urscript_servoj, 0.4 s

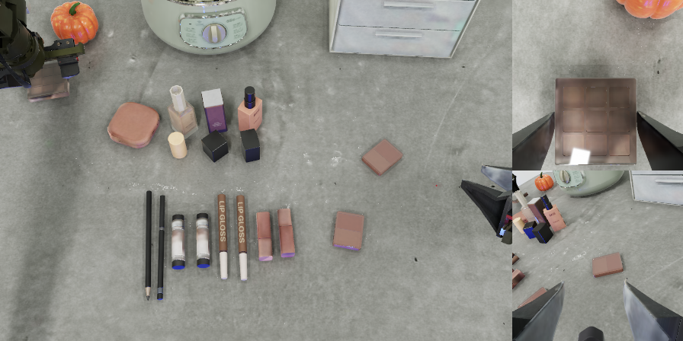R joints -29 82 35 -7 -64 -33, 322 -307 117, 66 65 -38, 58 -76 -29, 47. L joints 3 141 126 -54 -4 -9, 565 338 41, 34 7 -94, 21 -98 0, 66. Camera 21 -10 703, 48 0 -88, -1 -100 0
servoj([-0.5065, 1.4254, 0.6170, -0.1163, -1.1138, -0.5773]) # right
rq_move(119) # right
servoj([0.0494, 2.4599, 2.2043, -0.9357, -0.0622, -0.1508]) # left
rq_move(66) # left

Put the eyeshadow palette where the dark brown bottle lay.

rq_move(116) # right
servoj([0.0439, 2.4082, 2.1180, -0.8907, -0.0595, -0.1419]) # left
rq_move(183) # left
